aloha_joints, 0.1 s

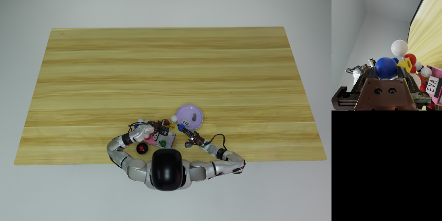R joints -26 -84 75 -26 -45 5 -49, 233 -84 255, 56 82 11, 24 -4 -97, 39. L joints -46 55 -47 -33 -2 27 -50, 257 -1 228, 25 -69 -68, 74 -31 59, 21. Camera -25 -7 1230, 36 2 -93, 1 -100 -2
[-0.808, 0.955, -0.825, -0.584, -0.041, 0.469, -0.877, 0.27, -0.456, -1.467, 1.312, -0.461, -0.781, 0.095, -0.847, 0.49]

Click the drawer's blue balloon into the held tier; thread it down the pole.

[-0.814, 0.953, -0.827, -0.584, -0.037, 0.470, -0.878, 0.00, -0.532, -1.306, 1.330, -0.287, -1.014, 0.032, -0.939, 0.00]
